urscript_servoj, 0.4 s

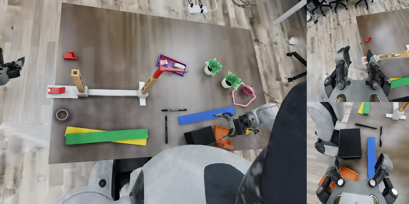R joints -53 0 19 -93 -100 -47 -60, 205 -317 108, -15 83 -54, 98 18 1, 114. L joints -33 20 35 -108 12 -10 -24, 434 490 270, 82 -16 -56, -19 -98 0, 47. Camera 141 208 875, 24 -26 -94, -6 -96 26
servoj([-0.9223, -0.0016, 0.3243, -1.6294, -1.7521, -0.8238, -1.0520]) # right
rq_move(13) # right
servoj([-0.5674, 0.3537, 0.6092, -1.8873, 0.2089, -0.1768, -0.4129]) # left
rq_move(156) # left

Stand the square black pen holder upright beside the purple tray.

servoj([-0.9482, -0.0164, 0.2962, -1.5850, -1.8109, -0.7700, -1.1280]) # right
rq_move(12) # right
